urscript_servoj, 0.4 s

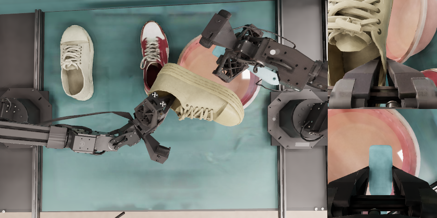R joints -29 -11 31 -8 57 8, 186 -192 153, 23 13 -96, 82 -55 12, 31. L joints -10 9 24 93 42 -38, 55 -36 183, 54 -75 -39, -40 18 -90, 3. Camera 4 -9 854, 3 0 -100, 0 -100 0
servoj([-0.5036, -0.1878, 0.5327, -0.1468, 0.9897, 0.1368]) # right
rq_move(143) # right
servoj([-0.1782, 0.1639, 0.4231, 1.6312, 0.7359, -0.6590]) # left
rq_move(243) # left

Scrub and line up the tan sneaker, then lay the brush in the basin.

servoj([-0.5766, -0.1875, 0.5512, -0.0897, 0.9615, -0.0056]) # right
rq_move(255) # right
servoj([-0.1265, 0.1799, 0.3685, 1.7448, 0.6899, -0.6661]) # left
rq_move(255) # left
